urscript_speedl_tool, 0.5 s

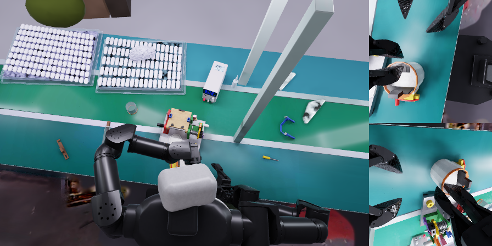R 140 1330 201, -35 69 63, 31 -55 77, 58. L 37 1308 234, 0 100 1, -100 1 -5, 16. Camera 1389, 0 94 34, 100 0 0

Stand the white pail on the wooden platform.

speedl(in_tool([0.000, 0.000, 0.000, 0.00, 0.00, 0.00]), a=5) # right
rq_move(94) # right
speedl(in_tool([-0.002, 0.000, -0.010, 0.00, 0.00, -0.01]), a=5) # left
rq_move(255) # left
